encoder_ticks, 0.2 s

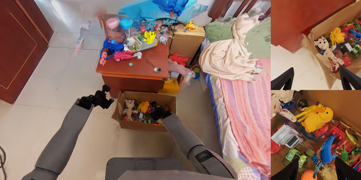R joints -10 -6 25 42 3 -15 14, 516 -92 197, 44 29 -85, 55 -84 0, 56. L joints -3 29 -16 -86 4 28 31, 540 236 429, 51 -43 -74, -64 -77 0, 71. Torso joints -520. Base. Camera 161 60 1244, 47 0 -88, 0 -100 0
1934,1982,2334,2521,2082,1874,2202,56,2014,2380,1870,1071,2095,2370,2401,71,-520,0,0,2048

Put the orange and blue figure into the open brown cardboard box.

1933,1984,2335,2520,2082,1874,2201,58,2014,2380,1870,1071,2095,2370,2401,72,-520,0,0,2048
